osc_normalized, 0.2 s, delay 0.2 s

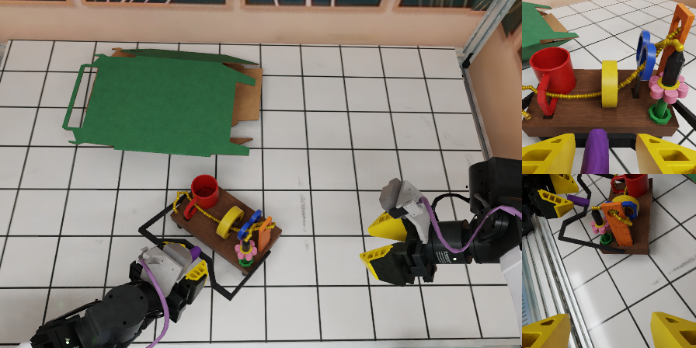R 193 -205 227, 18 76 -63, 86 -43 -29, 50. L 204 74 119, 73 -57 -37, -61 -79 1, 40. Camera 1 -4 859, 44 -5 -90, -3 -100 5

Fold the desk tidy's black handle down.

[0.000, 0.000, 0.000, 0.000, 0.000, 0.000, -0.07, 0.001, -0.001, -0.010, 0.000, 0.000, 0.000, 0.13]
